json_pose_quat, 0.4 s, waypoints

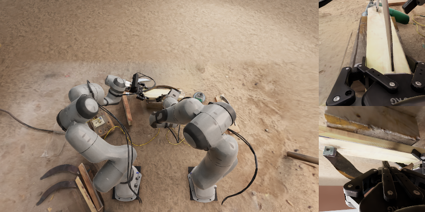R 532 15 187, 71 21 -68, -29 96 0, 0. L 591 121 123, 1 -84 -54, -100 -1 0, 85. Camera -136 10 1220, 49 2 -87, 1 -100 -2
{"right": {"position": [0.532, 0.015, 0.187], "rotation": [0.398, -0.133, 0.906, 0.059], "gripper": 0.000}, "left": {"position": [0.591, 0.121, 0.123], "rotation": [0.335, 0.624, -0.619, 0.339], "gripper": 0.085}}

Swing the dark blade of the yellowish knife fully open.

{"right": {"position": [0.542, 0.017, 0.186], "rotation": [0.400, -0.133, 0.905, 0.059]}, "left": {"position": [0.589, 0.120, 0.120], "rotation": [0.336, 0.625, -0.618, 0.338], "gripper": 0.045}}
